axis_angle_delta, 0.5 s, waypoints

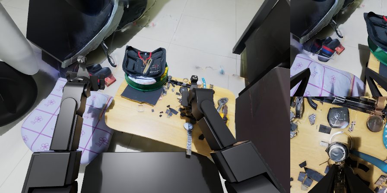R 523 -187 53, 35 -3 -93, -10 -99 0, 16. L 601 277 163, 84 10 -54, 1 -99 -16, 99. Base. Camera 218 27 626, 51 0 -86, -1 -100 0

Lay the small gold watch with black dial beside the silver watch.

right position: -10.0 4.3 -0.2; rotation: -0.12 0.09 0.99 6.0; gripper: 0.0
left position: 0.0 0.0 0.0
base: 0.0 0.0 0.0
